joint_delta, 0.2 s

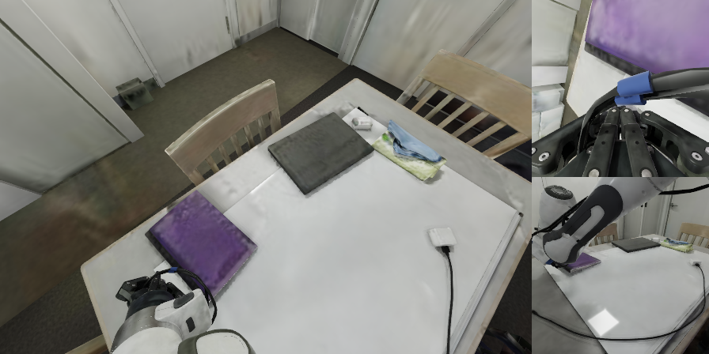R joints 41 75 -22 -57 5 165 100, 808 402 54, 62 9 -78, -69 -41 -59, 0. Camera 655 194 544, 34 -29 -89, -65 -76 0

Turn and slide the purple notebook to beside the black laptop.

R490541502545503496505500
